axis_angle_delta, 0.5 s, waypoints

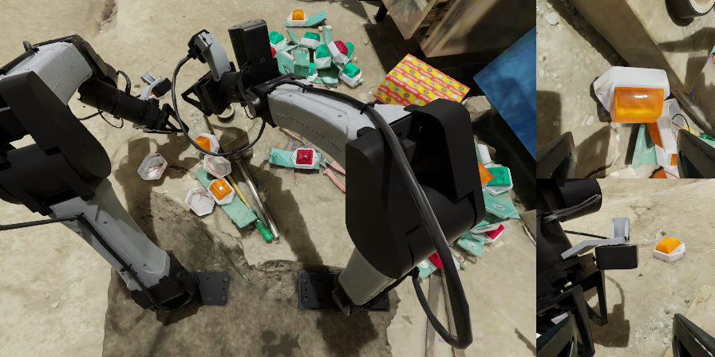R 419 162 200, 31 88 -37, 89 -40 -20, 60. L 385 238 95, 5 -65 -76, -34 -73 60, 63. Camera 62 -2 563, 37 0 -93, 1 -100 1

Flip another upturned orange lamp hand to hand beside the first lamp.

right position: 0.0 -1.0 0.5; rotation: -0.06 -0.83 -0.56 2.8; gripper: 6.1
left position: -1.2 -1.3 0.2; rotation: 0.33 -0.28 -0.90 10.6; gripper: 6.4
